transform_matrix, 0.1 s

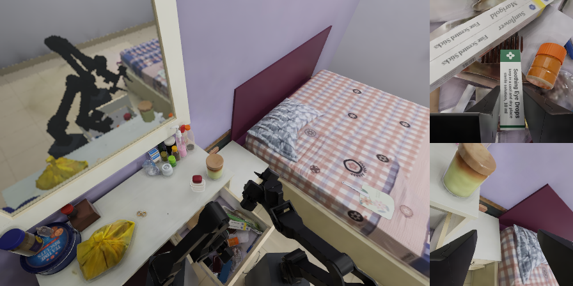R 318 -115 143, 87 28 -41, 49 -57 66, 64. L 168 13 -155, 42 -40 -81, -76 -64 -9, 17. Camera -97 46 885, 64 -1 -77, -2 -100 0
right matrix: 0.045 0.489 0.871 0.318 0.777 -0.566 0.277 -0.115 0.628 0.664 -0.406 0.143; gripper: 0.064
left matrix: 0.489 -0.762 0.424 0.168 -0.657 -0.642 -0.395 0.013 0.573 -0.085 -0.815 -0.155; gripper: 0.017

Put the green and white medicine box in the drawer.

right matrix: 0.046 0.489 0.871 0.318 0.777 -0.565 0.276 -0.115 0.628 0.664 -0.406 0.143
left matrix: 0.493 -0.761 0.422 0.168 -0.653 -0.644 -0.399 0.014 0.576 -0.079 -0.814 -0.158; gripper: 0.011
